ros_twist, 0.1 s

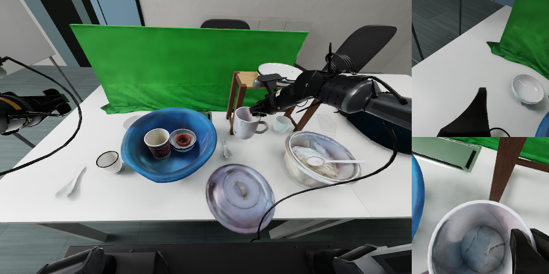R 433 -161 212, 56 24 -79, 36 -93 -3, 10. L 296 434 312, 77 42 -48, 54 -83 13, 78. Camera 6 43 527, 68 -3 -73, -1 -100 3

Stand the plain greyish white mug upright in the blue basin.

right_twist: {linear: {x: -0.033, y: 0.107, z: 0.092}, angular: {x: -0.01, y: 0.04, z: 0.37}}
right_gripper: {position: 0.000}
left_twist: {linear: {x: 0.000, y: 0.000, z: 0.000}, angular: {x: 0.00, y: 0.00, z: 0.00}}
left_gripper: {position: 0.077}
